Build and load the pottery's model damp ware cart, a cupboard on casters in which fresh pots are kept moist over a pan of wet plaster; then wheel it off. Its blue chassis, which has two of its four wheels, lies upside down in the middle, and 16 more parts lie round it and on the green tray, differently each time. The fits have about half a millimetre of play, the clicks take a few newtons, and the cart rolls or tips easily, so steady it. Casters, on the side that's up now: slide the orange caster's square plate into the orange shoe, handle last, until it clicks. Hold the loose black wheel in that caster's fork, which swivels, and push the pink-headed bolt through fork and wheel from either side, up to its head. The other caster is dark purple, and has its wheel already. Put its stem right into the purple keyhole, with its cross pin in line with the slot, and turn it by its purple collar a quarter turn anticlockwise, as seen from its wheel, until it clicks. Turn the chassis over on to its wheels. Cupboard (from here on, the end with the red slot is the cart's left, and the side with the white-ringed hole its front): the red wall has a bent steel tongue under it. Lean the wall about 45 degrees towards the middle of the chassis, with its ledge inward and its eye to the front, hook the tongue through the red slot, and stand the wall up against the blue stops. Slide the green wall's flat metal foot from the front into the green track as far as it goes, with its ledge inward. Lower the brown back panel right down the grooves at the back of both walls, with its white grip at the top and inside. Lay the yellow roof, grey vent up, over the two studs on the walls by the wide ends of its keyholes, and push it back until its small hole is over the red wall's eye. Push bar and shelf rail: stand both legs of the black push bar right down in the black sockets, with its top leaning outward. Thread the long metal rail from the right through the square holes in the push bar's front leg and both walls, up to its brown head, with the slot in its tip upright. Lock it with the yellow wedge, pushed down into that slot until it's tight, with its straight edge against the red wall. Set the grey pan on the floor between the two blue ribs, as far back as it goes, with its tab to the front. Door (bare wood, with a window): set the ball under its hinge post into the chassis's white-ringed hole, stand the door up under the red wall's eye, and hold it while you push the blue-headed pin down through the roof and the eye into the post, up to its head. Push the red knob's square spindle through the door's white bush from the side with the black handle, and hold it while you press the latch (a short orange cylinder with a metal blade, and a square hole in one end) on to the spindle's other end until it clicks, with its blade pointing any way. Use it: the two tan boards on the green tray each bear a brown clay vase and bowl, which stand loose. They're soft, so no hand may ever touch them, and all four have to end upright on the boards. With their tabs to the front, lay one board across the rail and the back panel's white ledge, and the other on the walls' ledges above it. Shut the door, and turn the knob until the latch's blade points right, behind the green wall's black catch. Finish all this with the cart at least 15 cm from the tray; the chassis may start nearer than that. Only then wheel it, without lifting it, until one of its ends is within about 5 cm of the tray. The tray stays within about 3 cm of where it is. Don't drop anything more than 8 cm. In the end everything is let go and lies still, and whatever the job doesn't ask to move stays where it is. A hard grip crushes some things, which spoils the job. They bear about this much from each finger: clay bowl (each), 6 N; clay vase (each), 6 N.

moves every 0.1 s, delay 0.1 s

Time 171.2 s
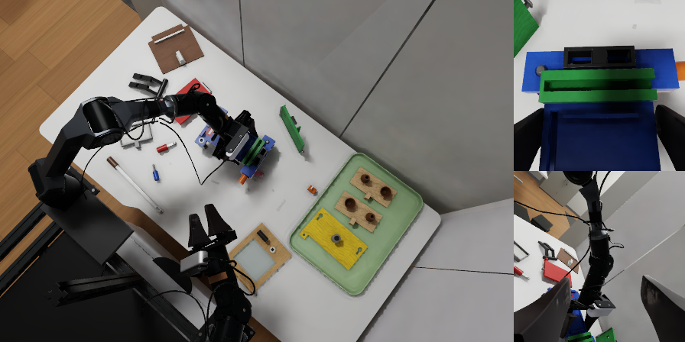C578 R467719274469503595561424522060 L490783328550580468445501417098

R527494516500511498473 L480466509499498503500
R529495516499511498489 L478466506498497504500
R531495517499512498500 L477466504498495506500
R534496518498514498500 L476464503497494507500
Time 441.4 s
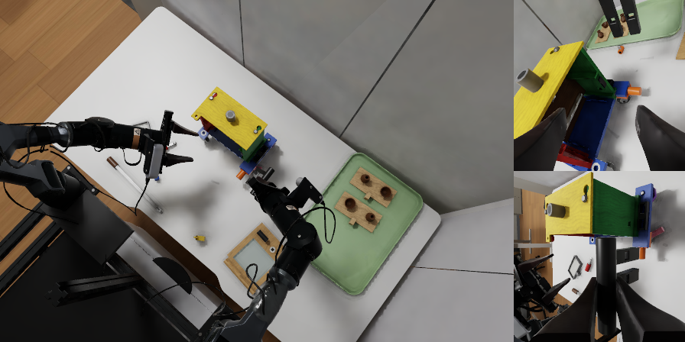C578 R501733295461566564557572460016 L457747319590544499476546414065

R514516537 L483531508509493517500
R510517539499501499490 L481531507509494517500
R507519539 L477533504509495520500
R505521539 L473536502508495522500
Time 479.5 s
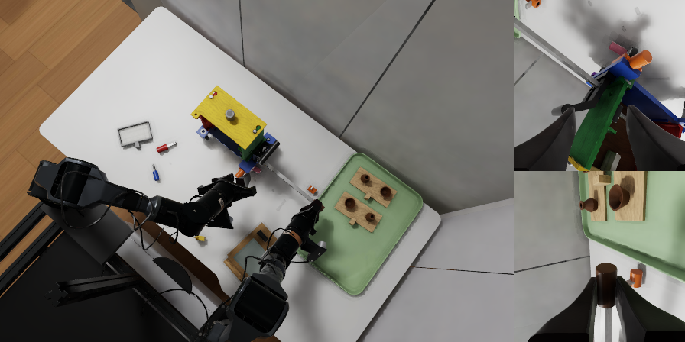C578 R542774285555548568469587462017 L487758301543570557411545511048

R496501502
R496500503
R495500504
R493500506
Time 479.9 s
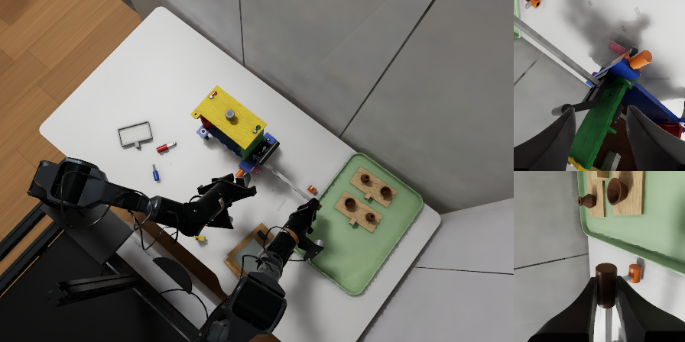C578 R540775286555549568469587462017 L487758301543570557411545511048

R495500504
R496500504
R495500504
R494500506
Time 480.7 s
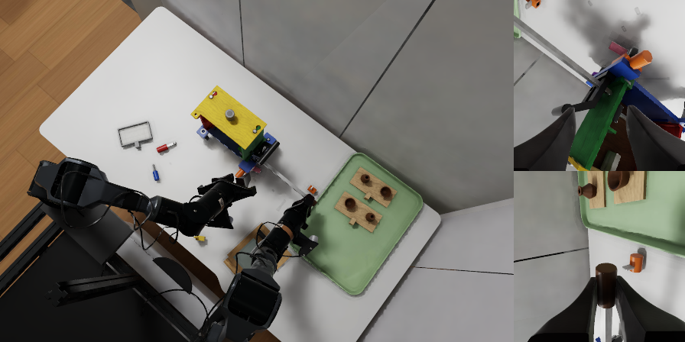C578 R537775288555549568469587462017 L487758301543570557411545511048

R495501504
R498500502
hold
hold
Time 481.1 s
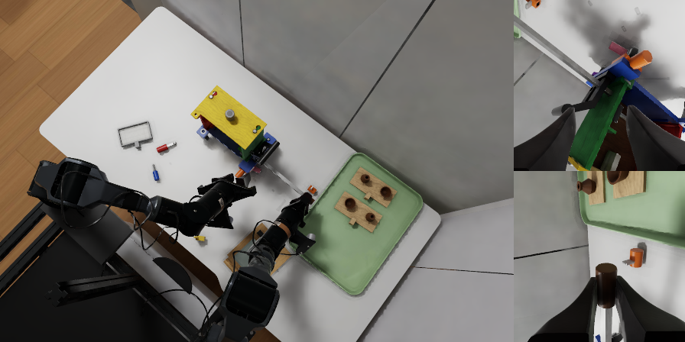C578 R535775289556549567469587463017 L487758301543570557411545511048

hold
L499505498496499499500
L497509495493499499500
L495514490489498499500
L494519486485498499500
L492520481481497498500
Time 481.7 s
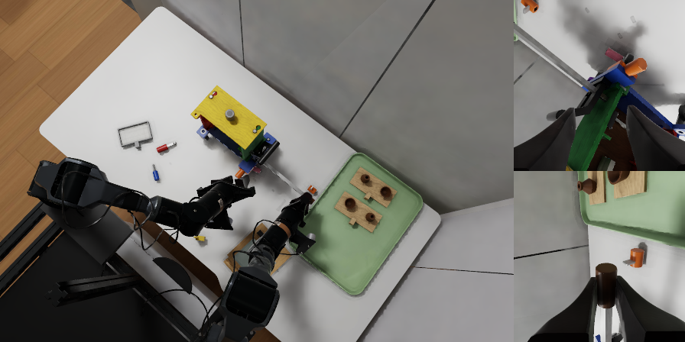C578 R535775290556549568469587462017 L486760300542572556411545508048

L491520478478497497500
L491520476476495497500
L491519475474494496500
L491517474474492496500
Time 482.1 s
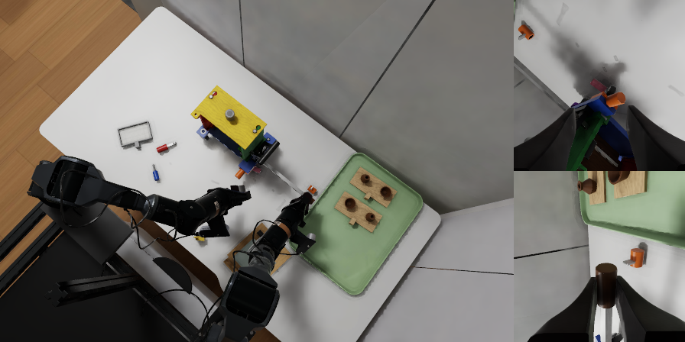C578 R535775290556548568469587462017 L483768293541582540412547494048

L491514474474492495500
L492511474474491495500
L493509475474490494500
L495506476475489494500
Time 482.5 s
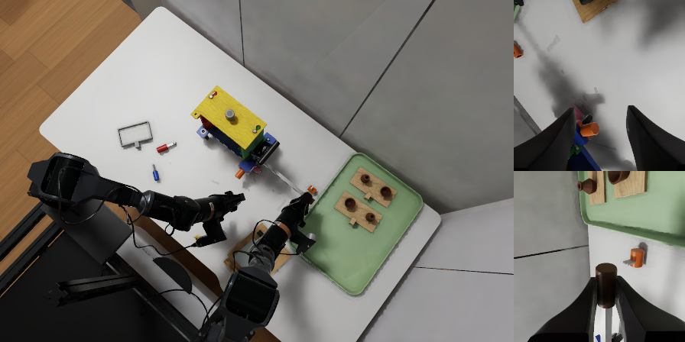C578 R535775290556548568469587462017 L479773285541589521415546474048

L496504478475488494500
L497502480476487493500
L498500482476486493500
L500498484477485493500
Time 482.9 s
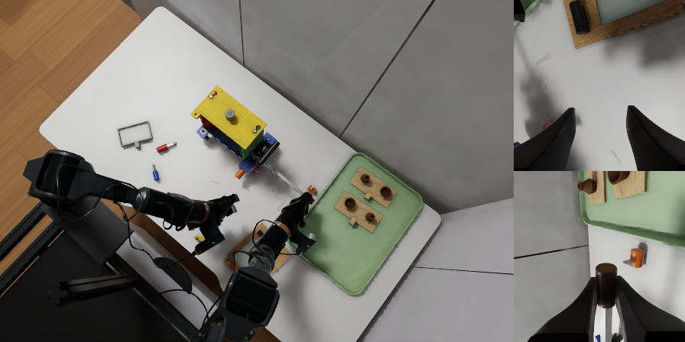C578 R535775290556548568469587462017 L477776278544590505421541453048

L501497486477484493500
L502495489478483492500
L502494492478483492500
L503493496479482492500
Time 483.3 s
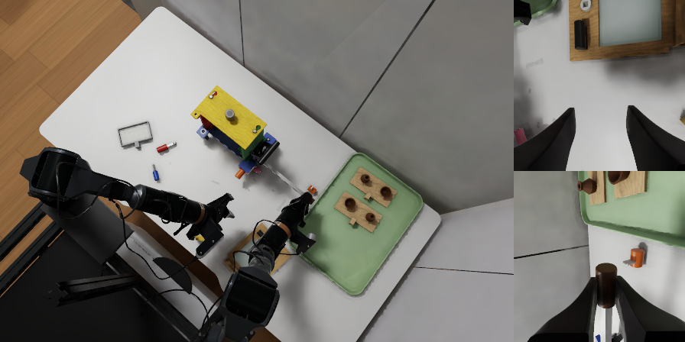C578 R535775290556548568469587462018 L476777273548587493432532434048

L504492499480481491500
L505492504482481491500
L505491507483480491500
L505491511484479491500
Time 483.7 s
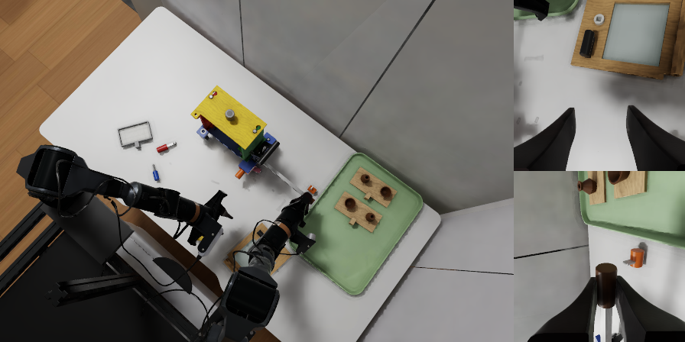C578 R535775290556548568469587462018 L476777271556582486449520417048

L505491515485479491500
L504492519485478490500
L504493523486477490500
L502493526488477490500
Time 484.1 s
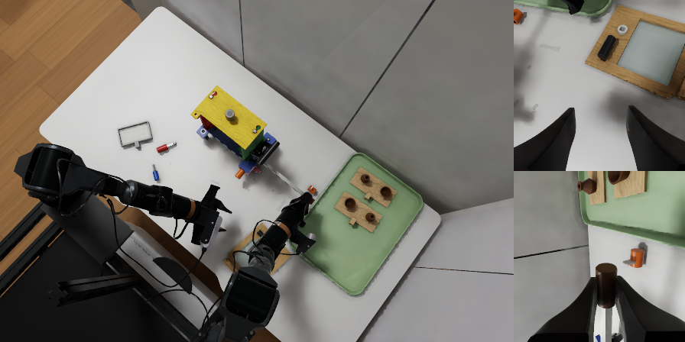C578 R535775290556548568469587462018 L476777274564576488471510405048

L501493529489477490500
L498493534491475490500
L497494537492474491500
L493495541494474491500
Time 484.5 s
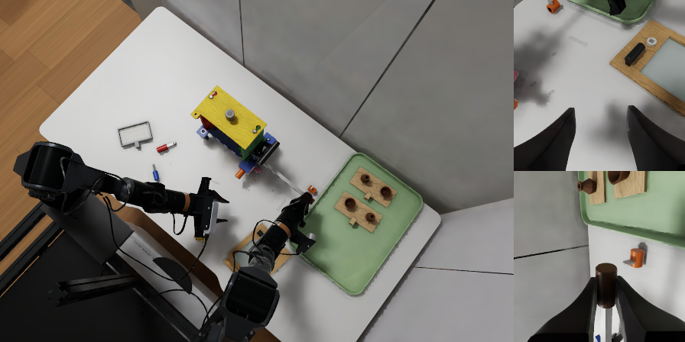C578 R535775290556549568469587462018 L476777281572570496494501400048

L491496545496474491500
L487497548498474492500
L484497550499473492500
L480497551500473492500
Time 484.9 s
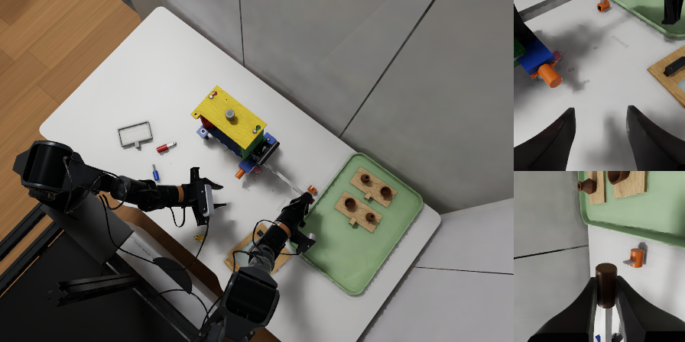C578 R535775290556549568469587462018 L473777292575565512520496402048

L478496551501473493500
L483496540501480494500
L480495539502480495500
L477495541504480495500
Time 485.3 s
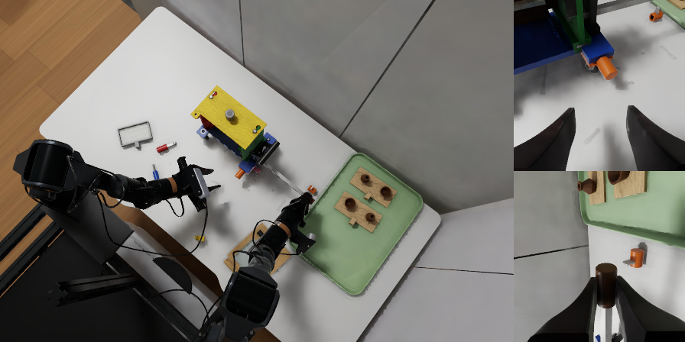C578 R535775290556549567469587462018 L467778304573561530542495409048

L478496538504482496500
L475495539505481496500
L472495541505480496500
L473495537505482497500
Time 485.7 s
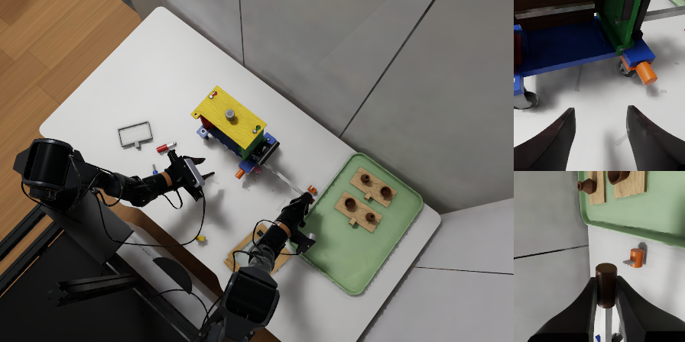C578 R535775290556549567469587462018 L462778314569558544556496417048

L473496536505483497500
L475496532506485498500
L477496529506486498500
L481496523505489499500
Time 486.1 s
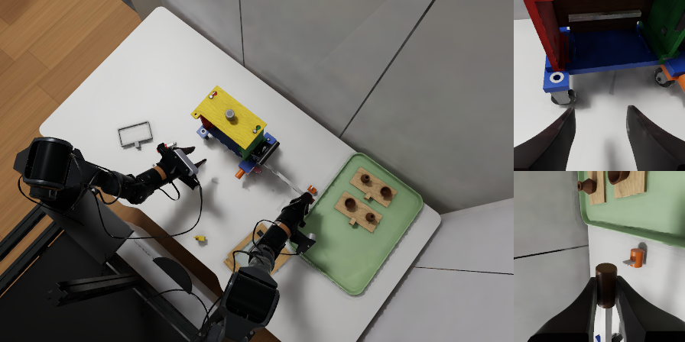C578 R535775290556549567469587462018 L455777322562554556568498427048

L484499522504491499500
L486500521504492499500
L487500520504492499500
L488500518504493500500
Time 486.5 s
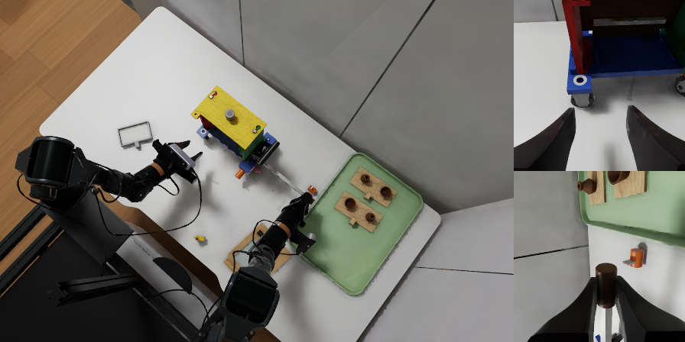C578 R535775290556549567469587462018 L452777327559552562573499432048

L489499516504494500500
L492500515503495500500
L494502515503496500500
L496503514502496500500
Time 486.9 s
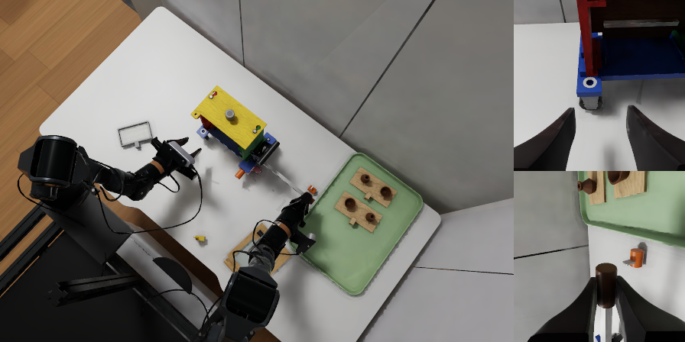C578 R535775290556549567469587462018 L451777330556552564575500434048

L497500512502497499500
L499497509503498499500
L499496507503498499500
L499496506503498499500
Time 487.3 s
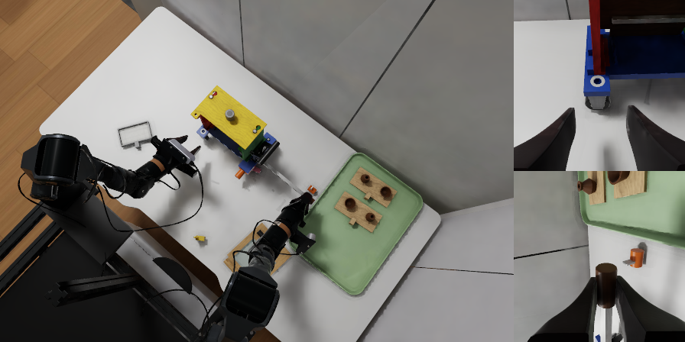C578 R535775290556549567469587462018 L451779331555552565576500435048

L499496506503498499500
L498496507503498499500
L498496507503498499500
L498495507503498499500
L497496507503498499500
L497496507503498499500
L498496507503498499500
L498496507503498499500
L497496507502498499500
L498495507502498499500
L498495506503498499500
L498495506503499499500
L498496506502498499500
L498496507502498499500
L498495506503498499500
L498495506503498499500
L498496506502498499500
L498495507502498499500
L498495507503498499500
L498496506503498499500
L498495506502498499500
L498495507502498499500
L501497512503498498500
L504499517504498498500
L507501520504498498500
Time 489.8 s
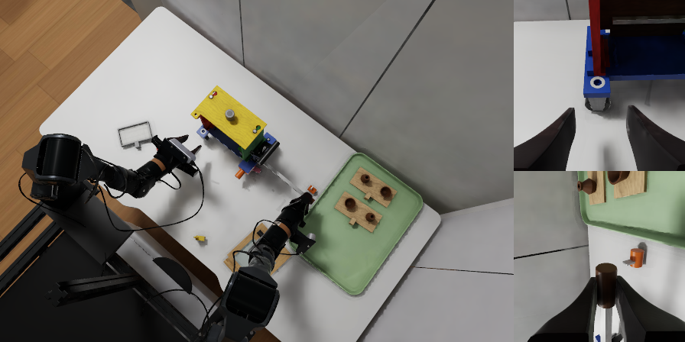C578 R535775290556549567469587462018 L451779332555552565577500436048

L508501520504498498500
L506499516503498498500
L505499514503498498500
L504499513503498498500
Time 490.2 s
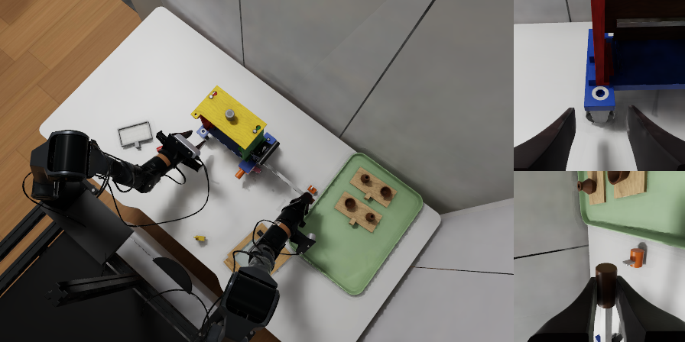C578 R535775290556549567469587462018 L454781336555551566577501436048

L504500513503498498500
L504500513503498498500
L504499513503498498500
L503499512503498499500
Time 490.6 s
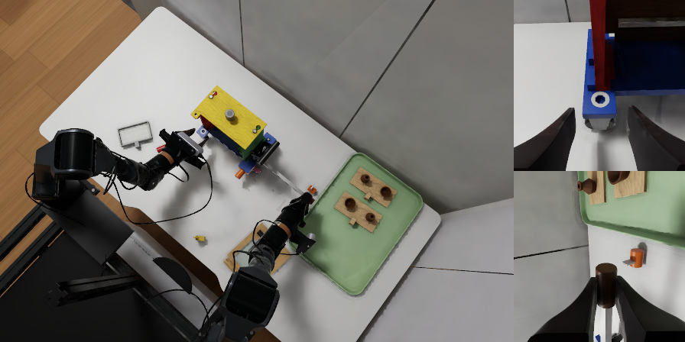C578 R535775290556549567469587462018 L456783338555551566577500436048

L502498511502498499500
L501497509502499499460
L500497507502499499460
L499498506502499499466
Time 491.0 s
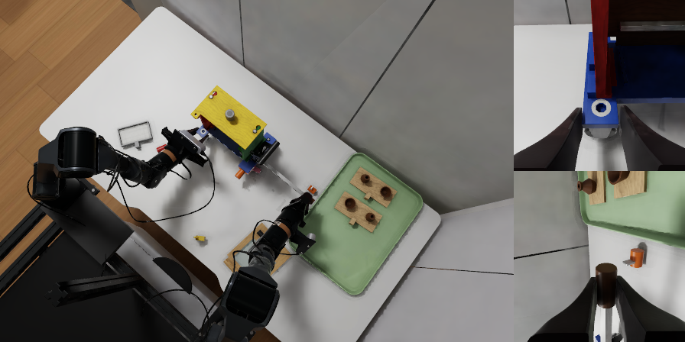C578 R535775290556549567469587462018 L457783340555550567577500437035

L498498505502499499471
L498498505502499499471
L498498505502499499471
L498498505
L498498505
L498498505
L498498505
L498498505
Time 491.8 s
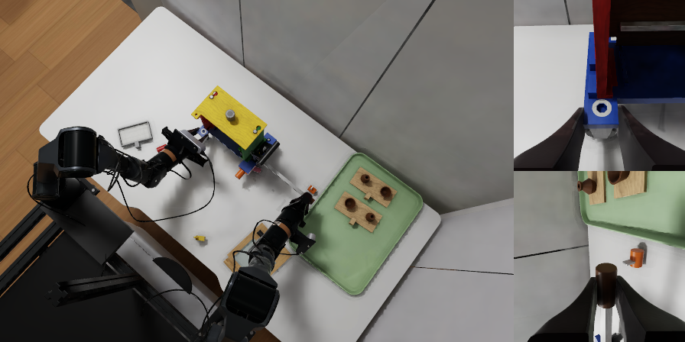C578 R535775290556549567469587462018 L457783340555550567577500436030

L498498504
L498498504
L498498504
L498498503
L498498503
L498498503
L498498503
L498498503
L498498503
L498498503
L498498503
L498499502
L498498502
L498498502
L499499502
L499499502
L499498502
L499498502
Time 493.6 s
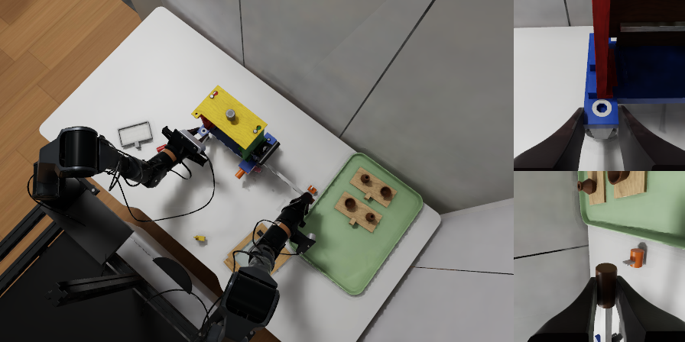C578 R535775290556549567469587462018 L457783341555549567577500436030

L498499502
L499499502
R495500505501500500490 L499498502
R489500509 L499499502
R485500513 L499499502
R483499515 L499498502
R483499516502499499490 L499498502
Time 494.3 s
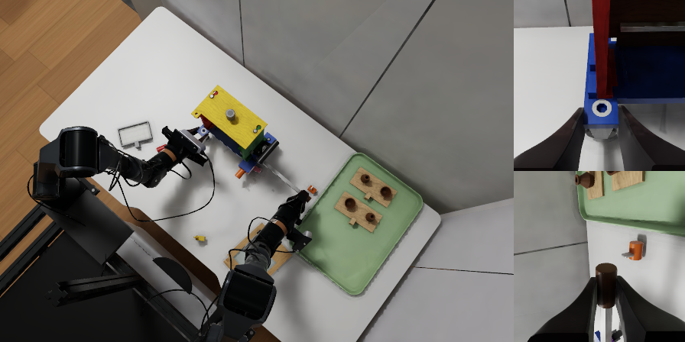C578 R532775292556549567468587463018 L457783341555549567577500436030

R483499516 L499499502
R483499515 L499499501
R483498515 L499498501
R483498515 L499499501
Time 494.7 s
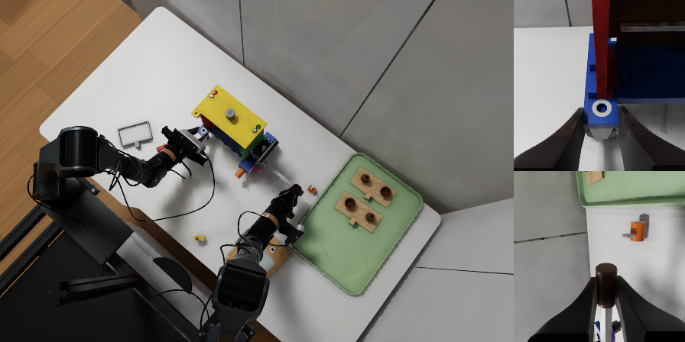C578 R527775296556548568468588464018 L457783341555549567577500436030

R483498516
R482498515 L499498501
R482498515
R482499515
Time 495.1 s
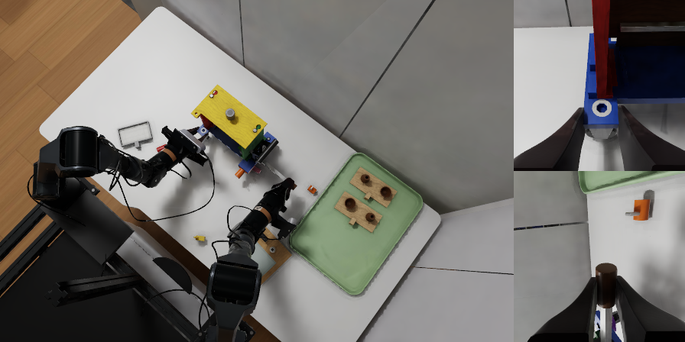C578 R522775301556547568469588464018 L457783341555549567577500436030

R482499515
R482499515
R483499514
R487499511
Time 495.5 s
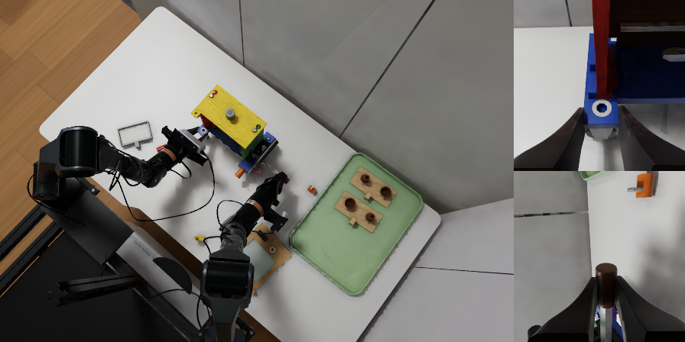C578 R517775305556547568470588464017 L457783341555549568577500436030

R488499510
R489499509
R488500509
R490499508
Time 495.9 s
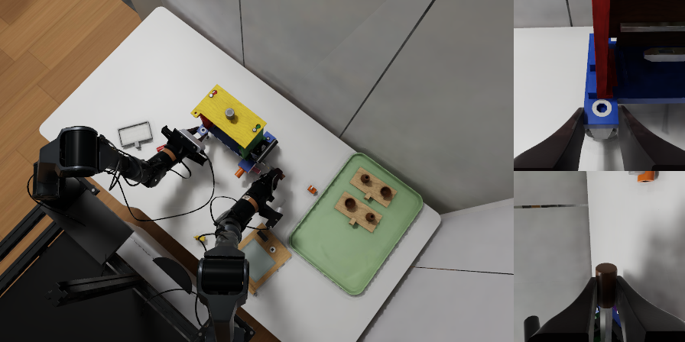C578 R514775307556547568470588464017 L457783341555549568577501437030

R490499508
R490499508
R489499508
R491499507
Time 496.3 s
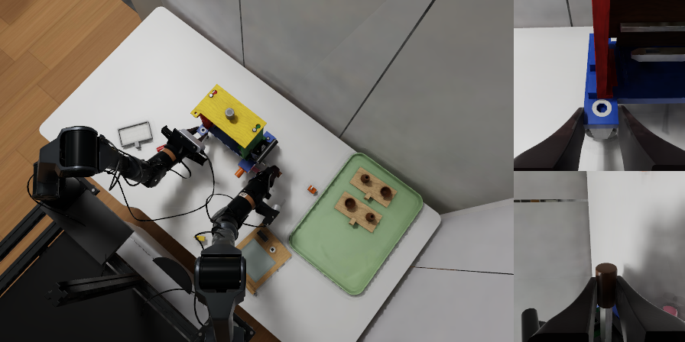C578 R512775309556547568470588464018 L457783341555549568577501437030

R493500505
R495500504
R496499503
R496499502
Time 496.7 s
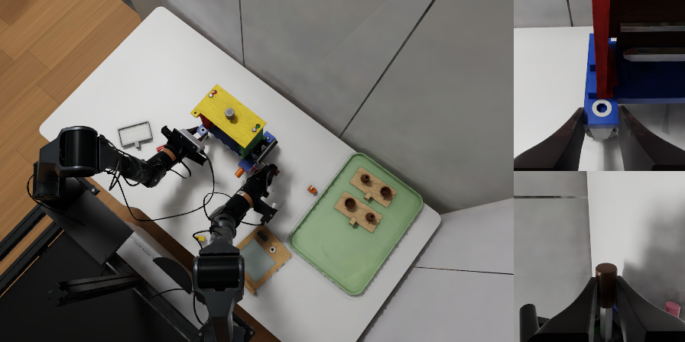C578 R511775310556547568470588464018 L457783341555549568578501437030

R496500502
R497500502
R496499502
R497499502
R496500502
R496499502
R496499502
R497500502
R497500502
R497499502
R497499502
R496500502
R497499502
R497499502
R497499502
R497499502
R497500502
R497500502
R497500502
R497500502
R497499502
R498500501
R498499501
R498499501
R496500503501499501490
R495500505
R493500507502498500490
R493500508502498500490
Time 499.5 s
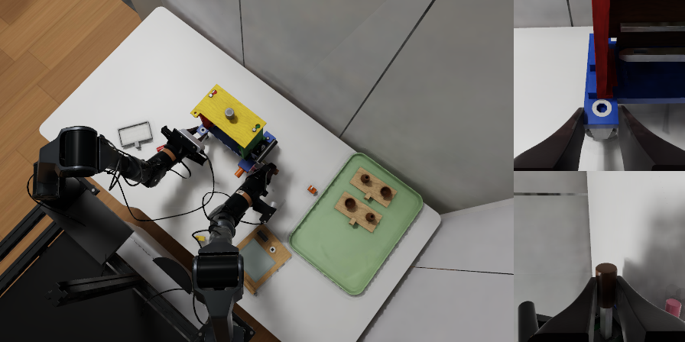C578 R510775311556547569470588464018 L457783341555549568577501437030

R495499506
R497499503
R499499502
hold
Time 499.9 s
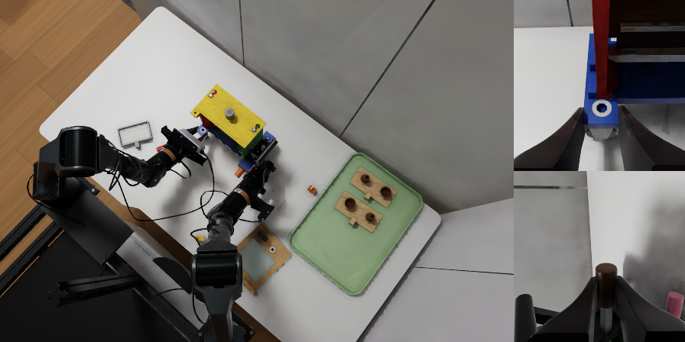C578 R508775313555546570470589465018 L457783341555549568577501437030

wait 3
R498499502
R497499503
R495499505
R494499506
R495499504
R495499504
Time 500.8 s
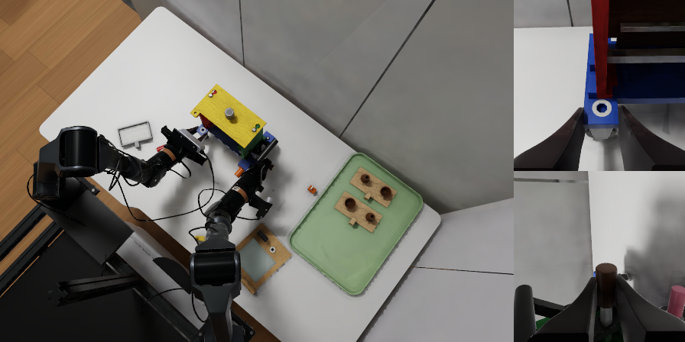C578 R507775315554546570471589465018 L456783341555549568578501437030

R494499505
R495499504
R495499504
R495499504
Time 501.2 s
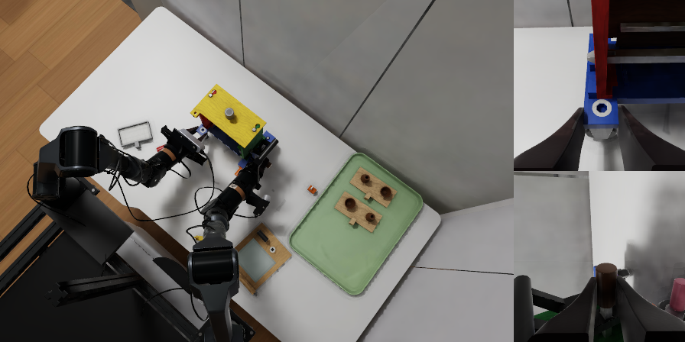C578 R505775316554546570471589465018 L456783341555549568578501437030

R495499504
R495499504
R495499504
R496499504
